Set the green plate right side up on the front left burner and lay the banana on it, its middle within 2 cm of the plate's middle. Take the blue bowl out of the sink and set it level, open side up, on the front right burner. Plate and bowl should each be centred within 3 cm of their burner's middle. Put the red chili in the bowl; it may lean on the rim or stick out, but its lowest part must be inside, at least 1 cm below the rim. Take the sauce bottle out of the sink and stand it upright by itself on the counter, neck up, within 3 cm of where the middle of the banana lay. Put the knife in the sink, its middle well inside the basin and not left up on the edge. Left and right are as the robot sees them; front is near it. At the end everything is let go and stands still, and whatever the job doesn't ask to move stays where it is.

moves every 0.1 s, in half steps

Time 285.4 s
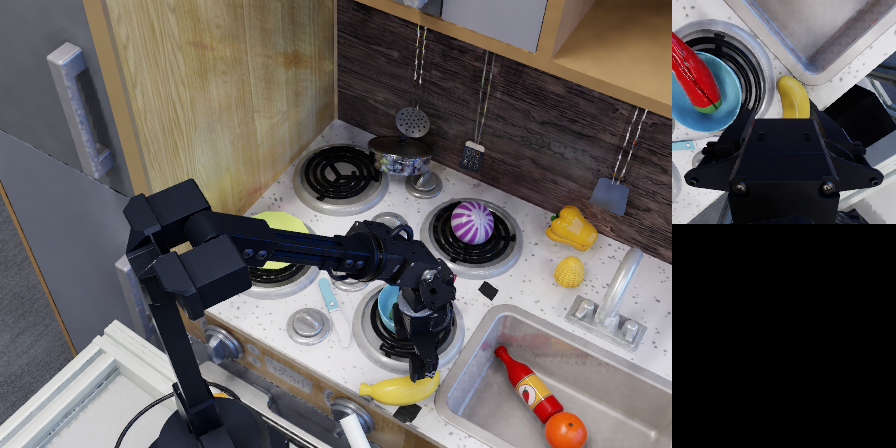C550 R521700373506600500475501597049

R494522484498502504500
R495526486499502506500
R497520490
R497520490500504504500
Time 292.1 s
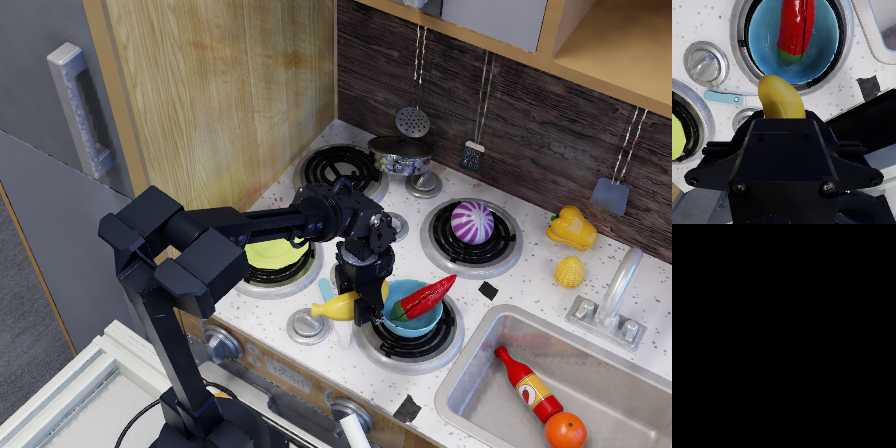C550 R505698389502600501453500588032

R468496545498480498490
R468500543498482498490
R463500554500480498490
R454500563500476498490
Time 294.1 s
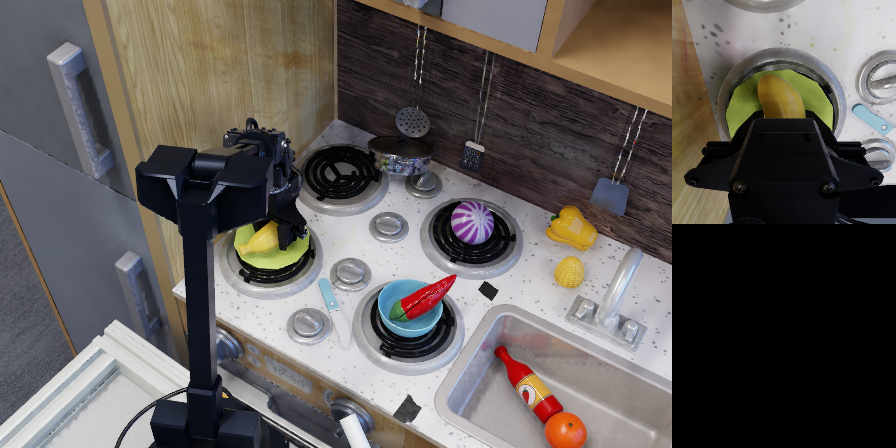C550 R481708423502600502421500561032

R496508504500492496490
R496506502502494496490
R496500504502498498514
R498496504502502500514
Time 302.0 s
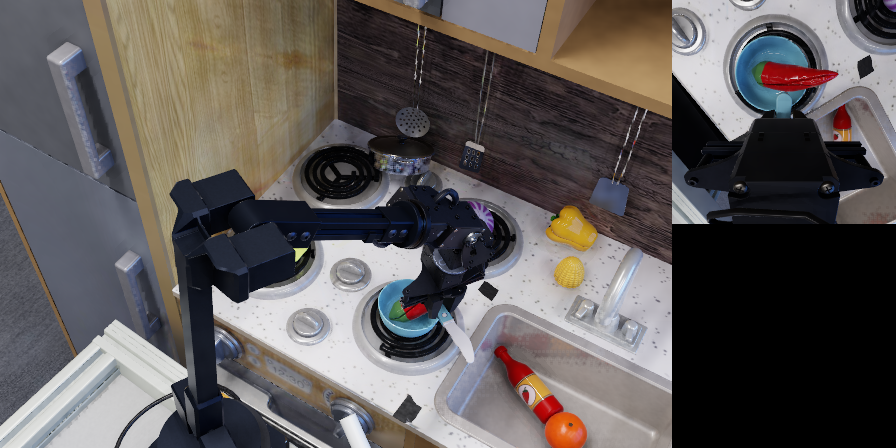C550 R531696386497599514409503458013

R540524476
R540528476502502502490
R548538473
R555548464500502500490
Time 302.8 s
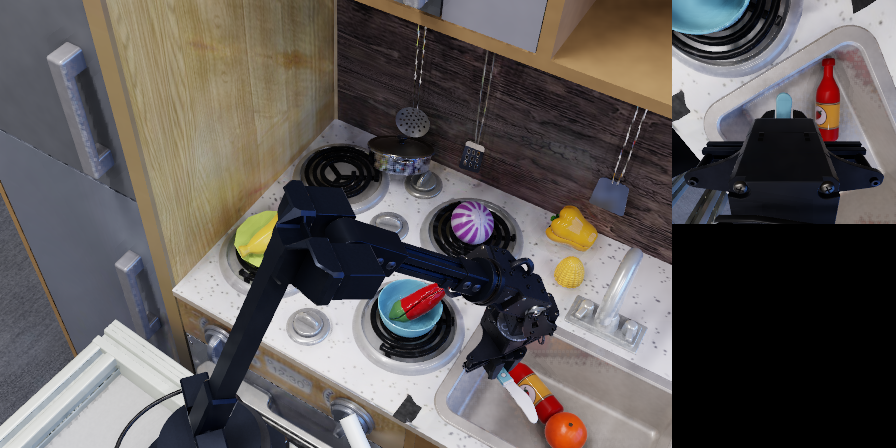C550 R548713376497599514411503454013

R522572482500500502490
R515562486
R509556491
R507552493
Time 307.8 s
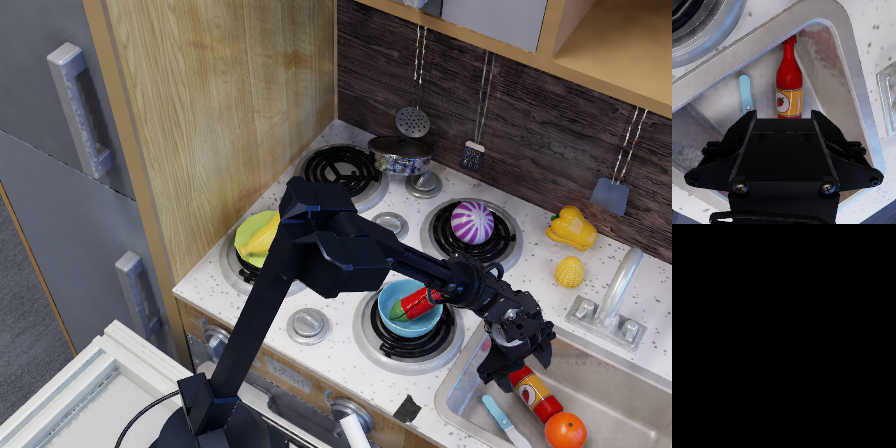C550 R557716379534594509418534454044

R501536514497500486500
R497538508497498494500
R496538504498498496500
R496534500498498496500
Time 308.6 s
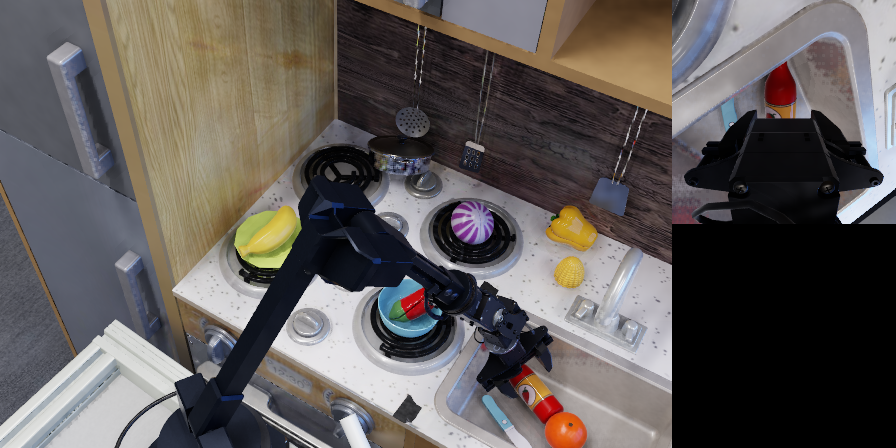C550 R559724381545589507423543452044

R498512496500500500500
R499504494500502502500
R498504496
R497506494
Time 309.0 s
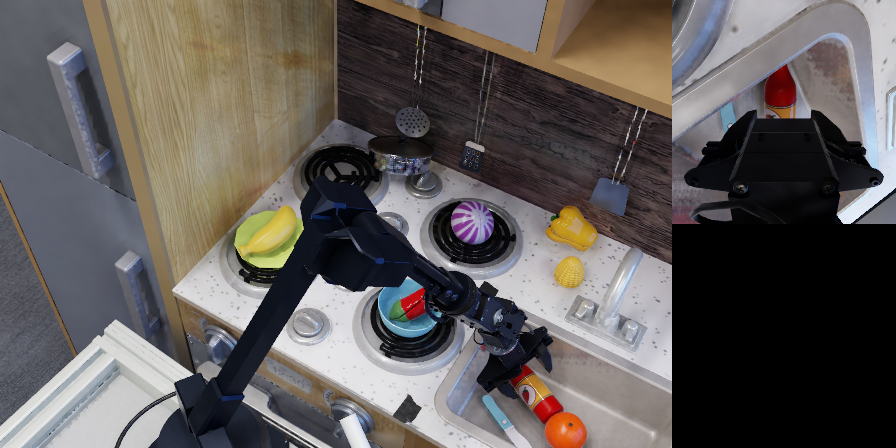C550 R559725381545589508424543452044

R497506494
R497504494
R495506494
R495506494
R497504494
R497504494
R498504496
R496506496
R497506494
R497506494
R497504494
R497506494
R497506494
R495504494
R495506494
R497504494
R497504494
R497504494
R498504496
R496506496
R498504496
R498504496
R497504494
R516528494500502500500
R534552495502504498500
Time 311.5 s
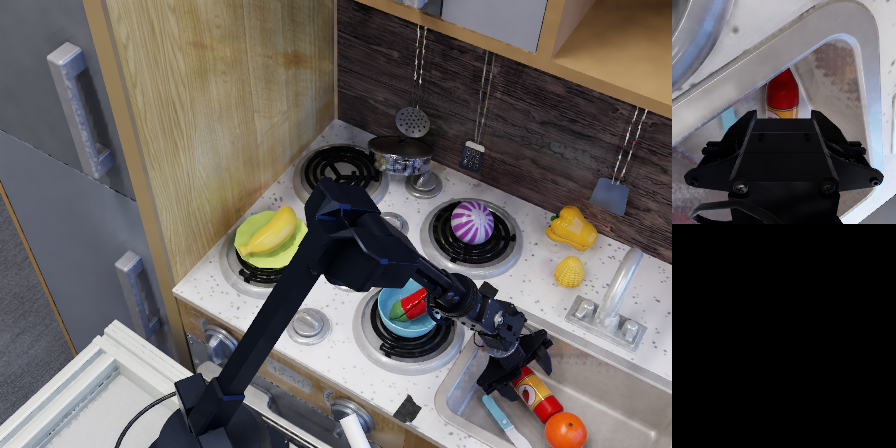C550 R560728382545589507423543452044

R528552495
R515532492
R510518495
R506510495502502500460
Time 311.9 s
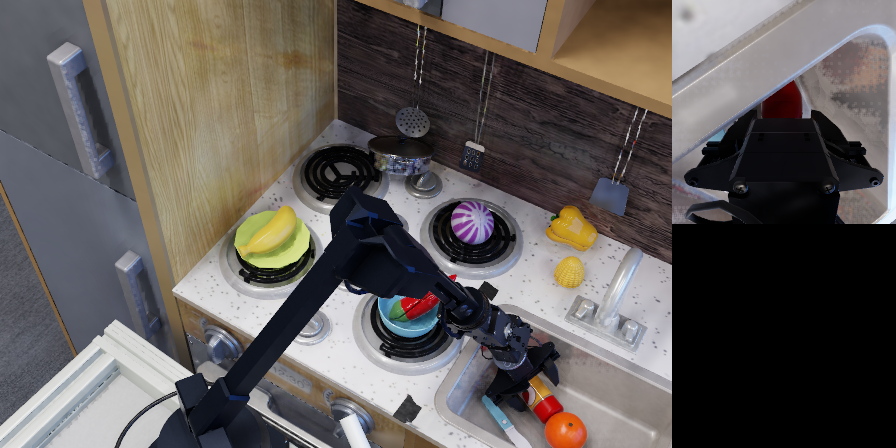C550 R563733382545589507423543453038

R503504494502502500460
R503504494500500500468
R501504494500502500469
R502504496500502500469
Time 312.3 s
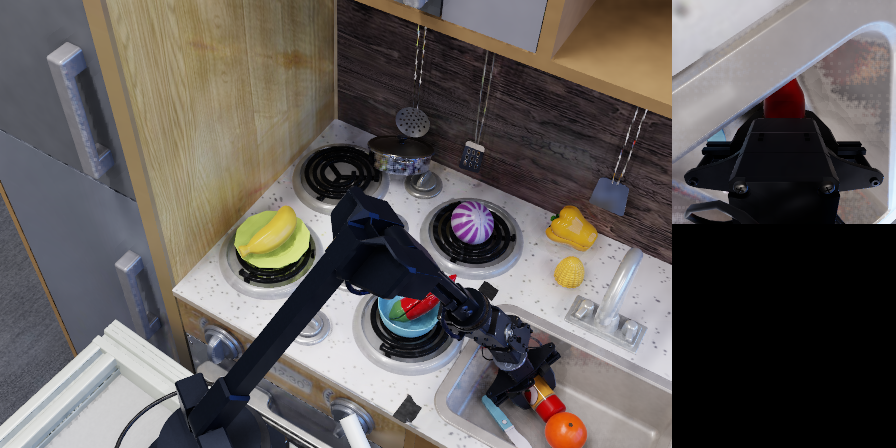C550 R563733381546589507423543453031

R494478497498500502490
R486452497496500504490
R484442500
R488434505
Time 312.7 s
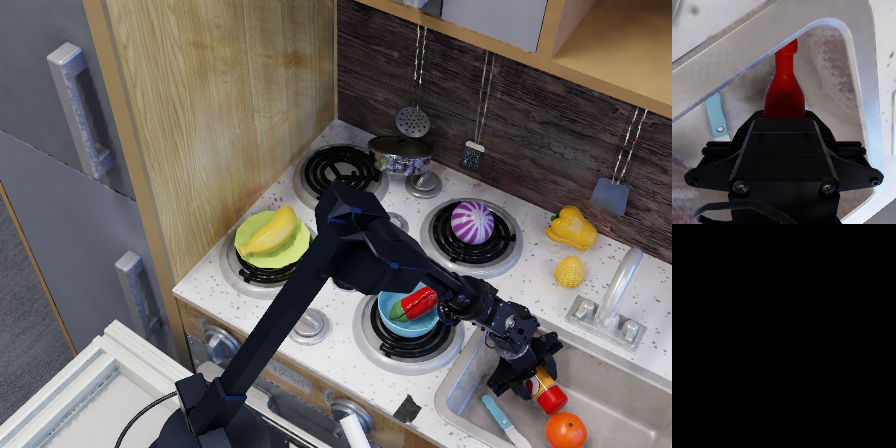C550 R562726381544589506422542453031

R494462503
R502486502
R500500496
R498502496
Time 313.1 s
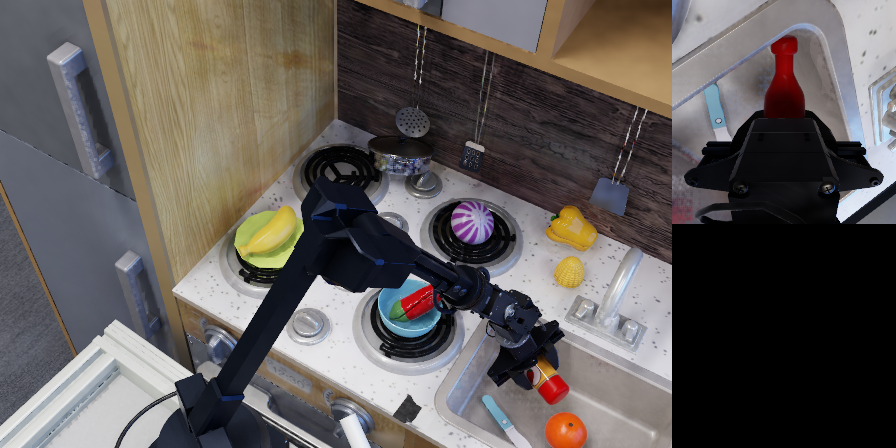C550 R562722382545589507423542453031

R497502494
R497502494
R497502494
R498502496
R495504494
hold
R502484496514510495490
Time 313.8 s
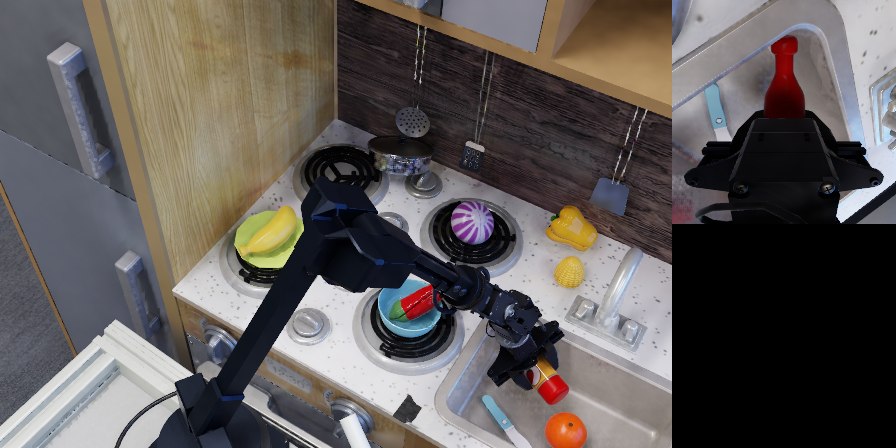C550 R562722382544589507422542454031

R503466494527520489490
R499458494531524487490
R497456492533526487490
R493458495533524487490
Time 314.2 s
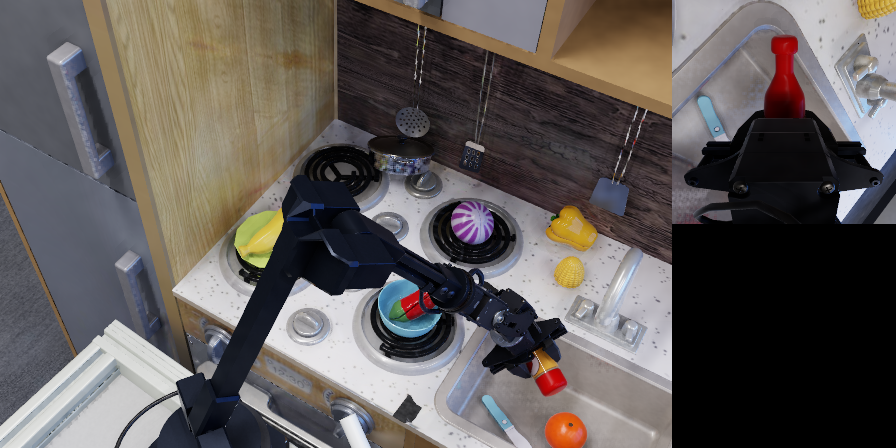C550 R561715382553583518420556476031

R491460491531524487490
R487462491529524487490
R485464489527522487490
R481464494529522487490
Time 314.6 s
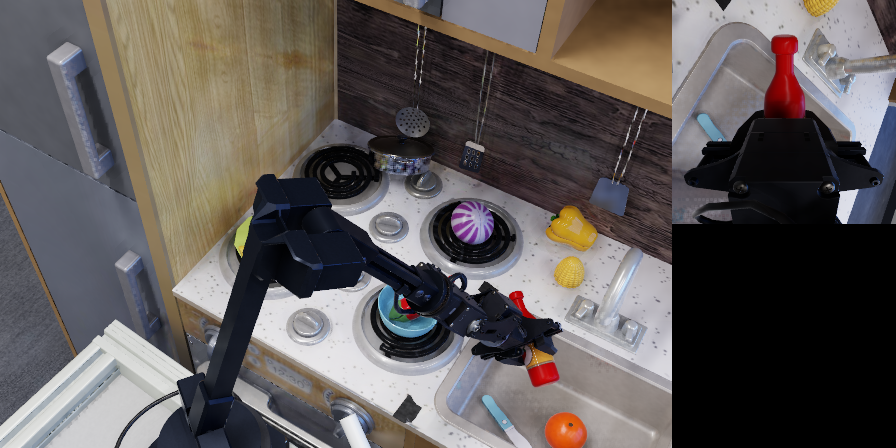C550 R558708381563574525424564502031

R476468498531522489490
R474470497531524489490
R473470495527524487490
R471472493527522487490
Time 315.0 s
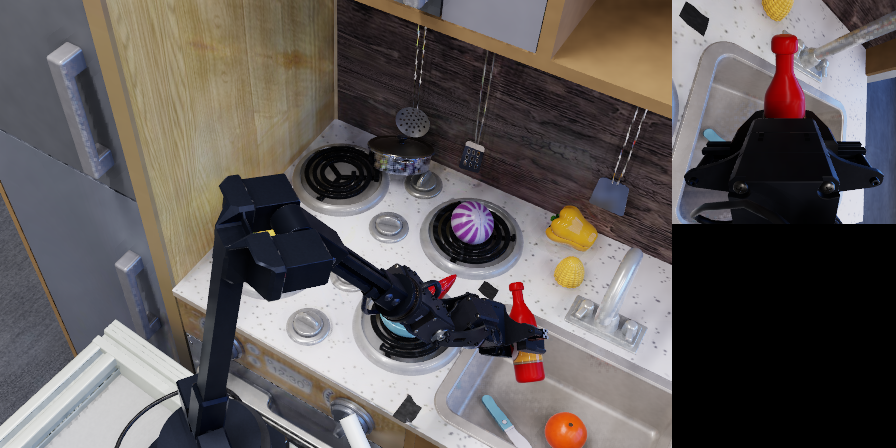C550 R553703378573563526432567529031

R467474495527520487490
R467476493529522487490
R465480493527522487490
R465482492527522489490
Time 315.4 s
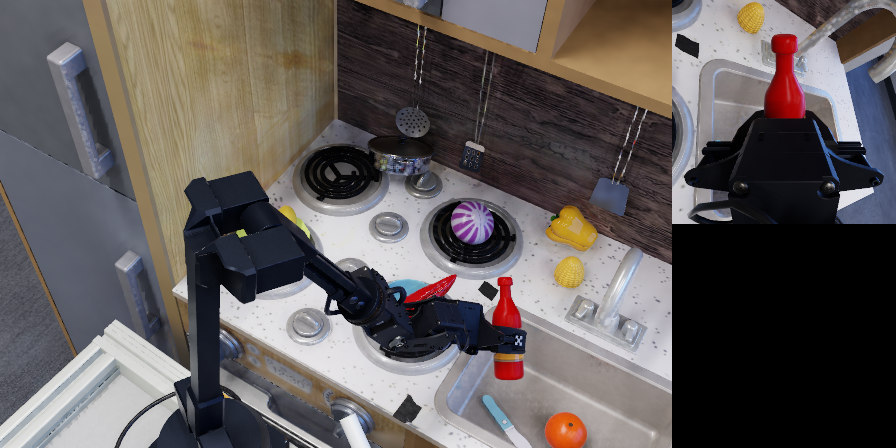C550 R547699377583551524445565552031

R465482493529522489490
R463486492527522487490
R461488494527522487490
R459492494527522489490
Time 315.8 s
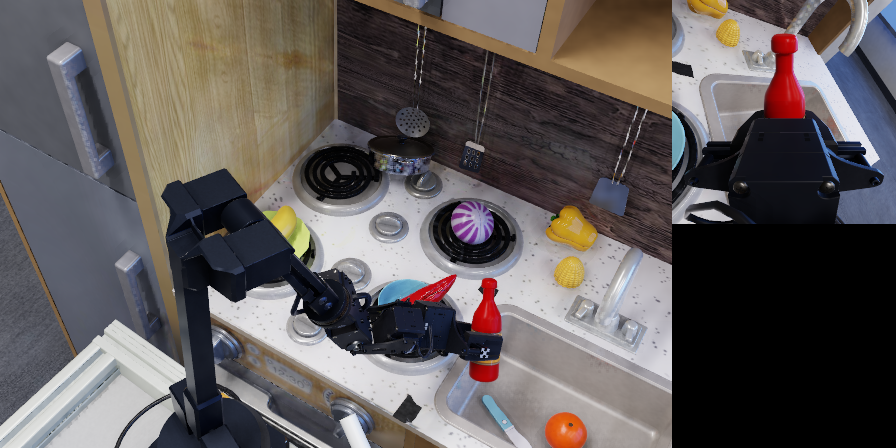C550 R540697374590539517462556573031

R459494492527520489490
R459500492525520491490
R459506490523520492490
R459506494525520491490
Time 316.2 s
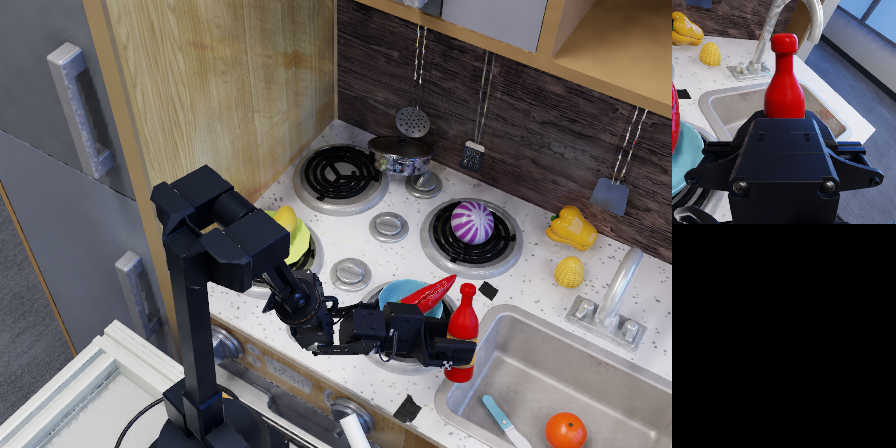C550 R533695372596528508480541589031

R459508492523520492490
R459510494523518490490
R461514492523518490490
R464516498523518492490
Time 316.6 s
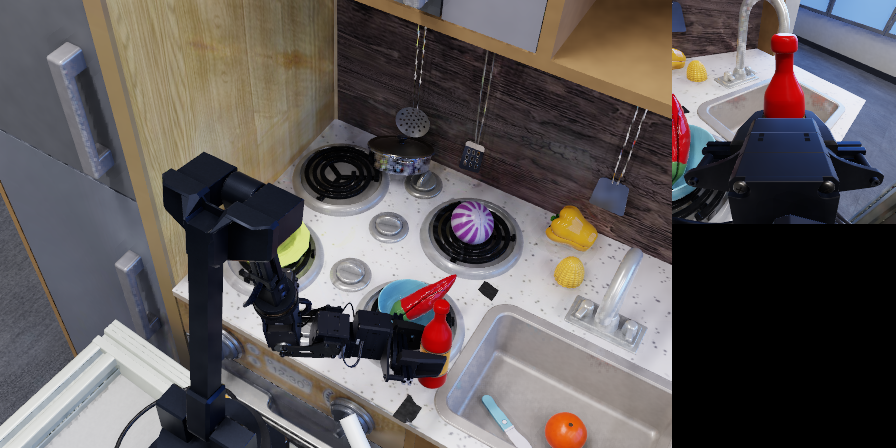C550 R525697370598520496499523597031

R468518503525520489490
R474524503525518487490
R478528502521518490490
R488518503512510495490
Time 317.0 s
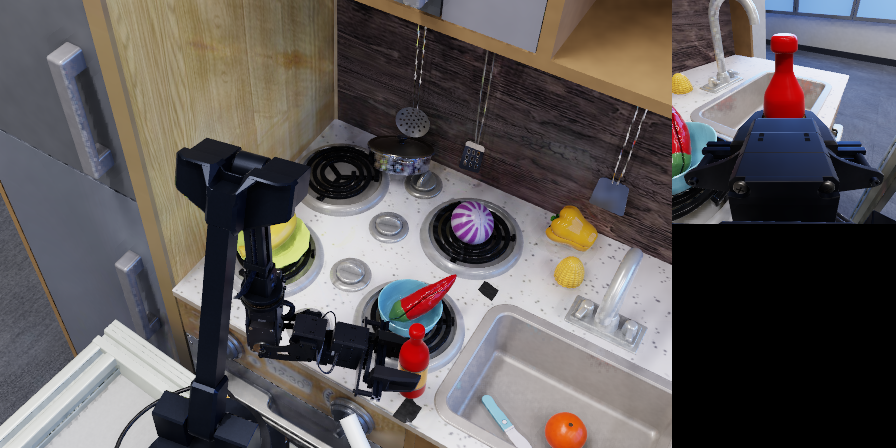C550 R520702369597516484515506599031

R495518507504502496490
R498520502504502496490
R498520502502502498490
R500516500502504498490
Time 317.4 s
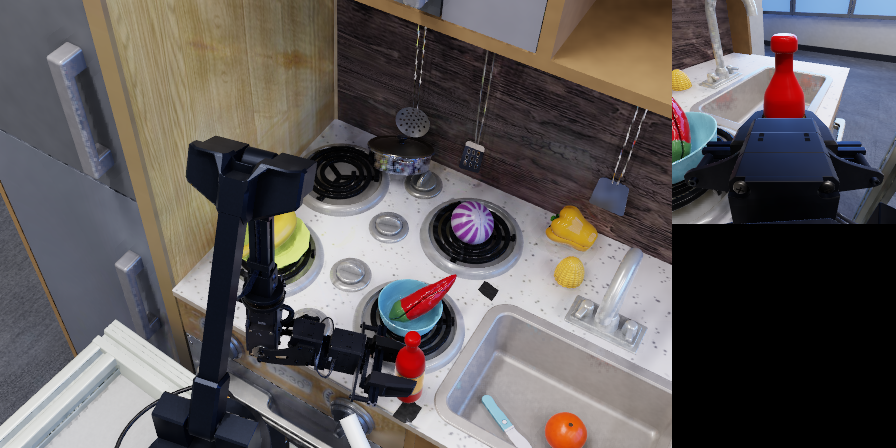C550 R520706370597516483517503599031

R500514502504504496490
R498512502
R498508504
R501506506502498496490
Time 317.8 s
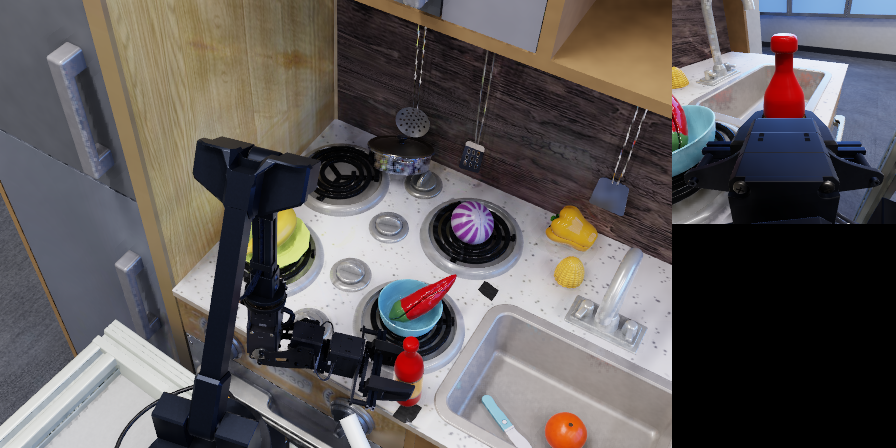C550 R519708370597515482518502598031

R500504502502498498490
R500502498498500502490
hold
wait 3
R502500500500498498523
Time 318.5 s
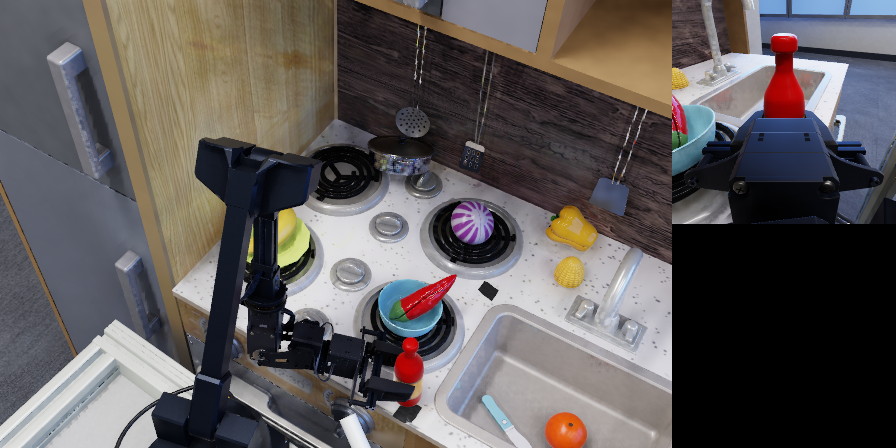C550 R519708370597514482518501598032

R500500500500498498523
R500502500500500500519
hold
hold
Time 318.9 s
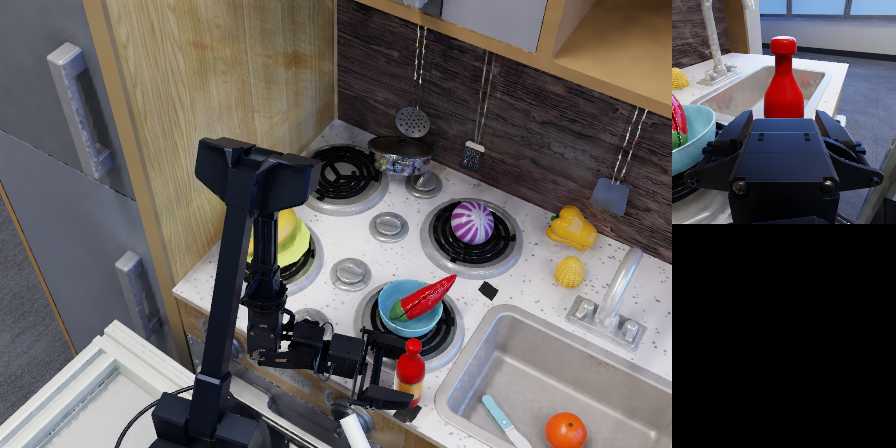C550 R519708370597514482518501598052

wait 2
R472492501502500518500
R450486501501500532500
R459484508506496521500
R469476507508496523500
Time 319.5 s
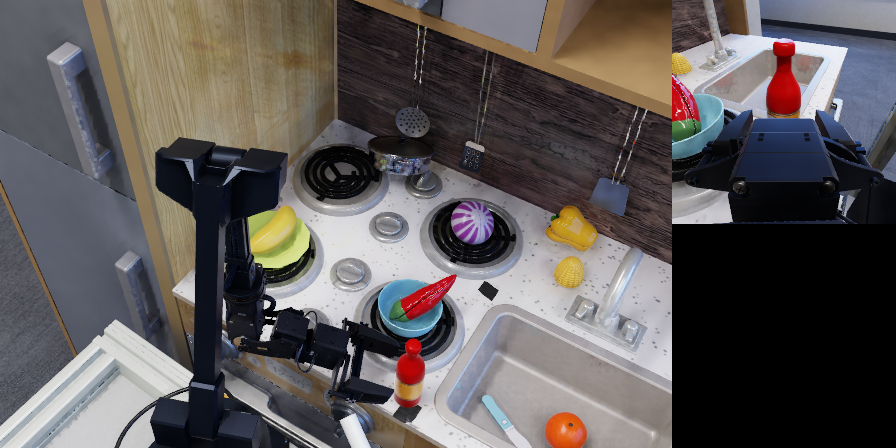C550 R513706370594529482518504598052

R468468501506500536500
R473454511518502538500
R478450516522504538500
R489466513518502520500
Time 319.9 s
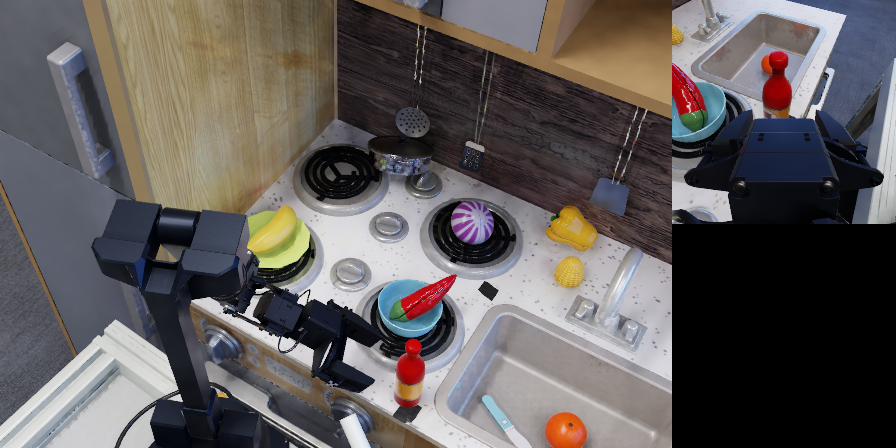C550 R507699371583552482517505598052

R499486508512500503500
hold
hold
hold
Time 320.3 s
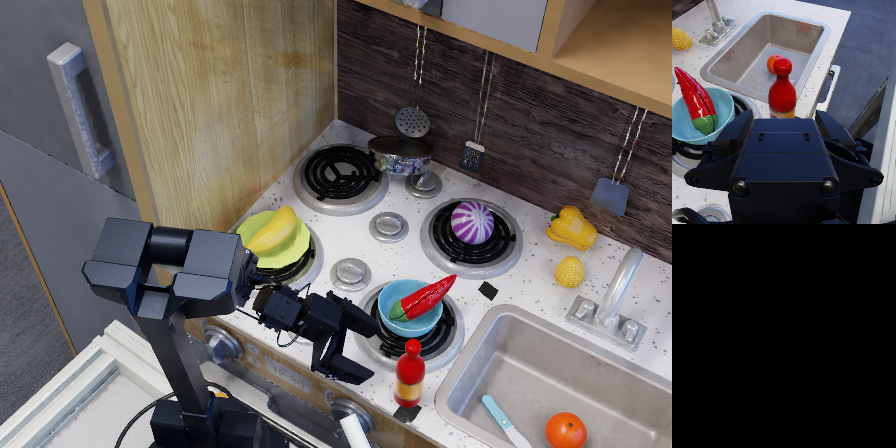C550 R507698371583553484517503598052

hold
hold
hold
hold
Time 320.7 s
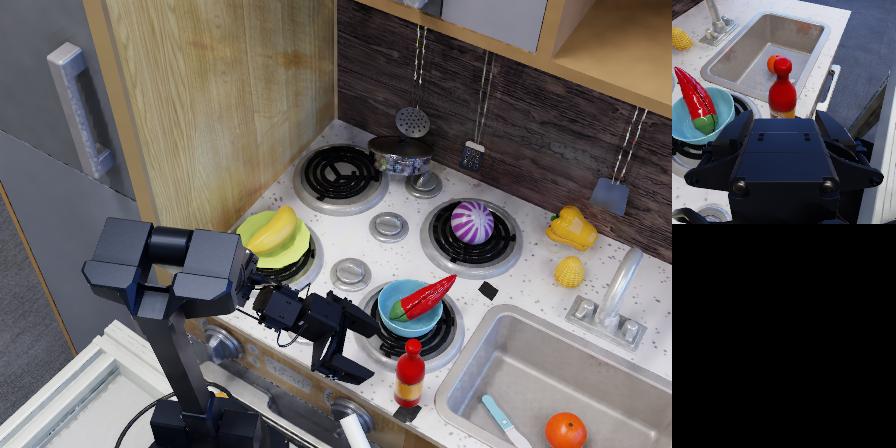C550 R507698371583554484517503598052

hold
hold
hold
hold
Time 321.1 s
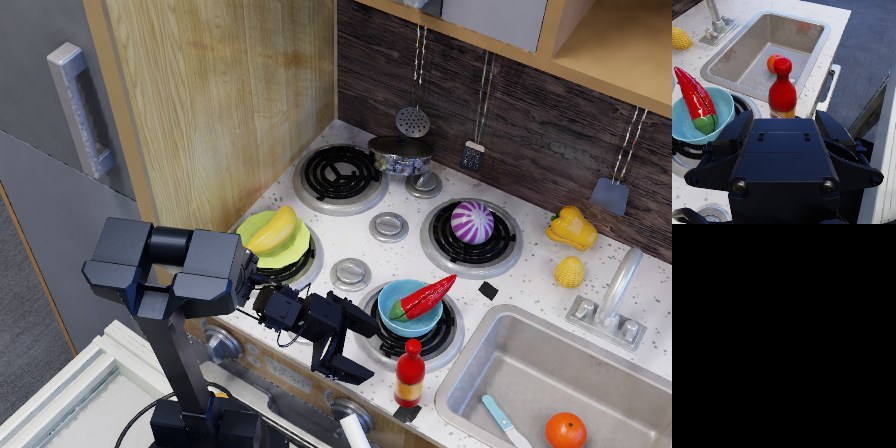C550 R507698371583554484517502598052

done
